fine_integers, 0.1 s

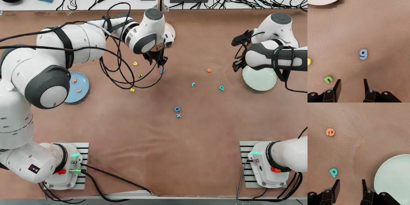R 443 -403 146, -1 0 -100, 40 -91 -1, 44. L 485 48 128, -2 -2 -100, -44 -90 2, 44. Camera -36 52 1027, 32 1 -95, -1 -100 -1
44250,-40277,14589,-30713,-6477,202,4387,48543,4769,12769,30387,-7019,-175,4374

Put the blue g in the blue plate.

44223,-40485,15418,-30659,-6580,-26,4383,50845,144,7907,30869,-6102,-147,4407
